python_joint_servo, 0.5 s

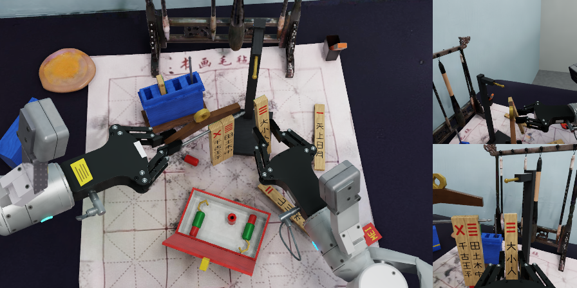R joints 43 46 -91 -108 42 -21 -47, 469 -40 166, 90 44 1, 44 -90 2, 18. L joints -99 71 125 -114 -76 -13 -18, 427 92 244, 43 -87 -23, -90 -45 -1, 8. Camera 164 52 808, 41 -3 -91, -6 -100 0
right.servo_j([0.746, 0.796, -1.594, -1.879, 0.740, -0.367, -0.829])
right.gripper.move(0.018)
left.servo_j([-1.734, 1.245, 2.180, -1.995, -1.327, -0.228, -0.307])
left.gripper.move(0.008)

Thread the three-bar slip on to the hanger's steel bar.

right.servo_j([0.735, 0.773, -1.602, -1.866, 0.707, -0.381, -0.843])
right.gripper.move(0.000)
left.gripper.move(0.000)
